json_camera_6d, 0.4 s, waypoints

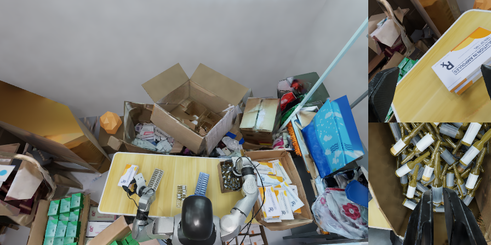R 296 330 1145, -10 55 83, 99 7 8, 9. L -317 353 1101, -79 -21 58, 62 -24 75, 81. Camera 1249, 0 -57 -82
{"right": {"position": [0.296, 0.330, 1.145], "rotation": [0.011, -0.830, 0.557, 0.995, 0.067, 0.080], "gripper": 0.009}, "left": {"position": [-0.317, 0.353, 1.101], "rotation": [0.015, -0.947, -0.321, 0.617, -0.244, 0.748], "gripper": 0.081}}

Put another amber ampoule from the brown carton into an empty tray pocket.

{"right": {"position": [0.260, 0.275, 1.128], "rotation": [-0.118, -0.913, 0.391, 0.973, -0.027, 0.231], "gripper": 0.002}, "left": {"position": [-0.318, 0.353, 1.102], "rotation": [0.015, -0.947, -0.320, 0.616, -0.244, 0.749], "gripper": 0.082}}
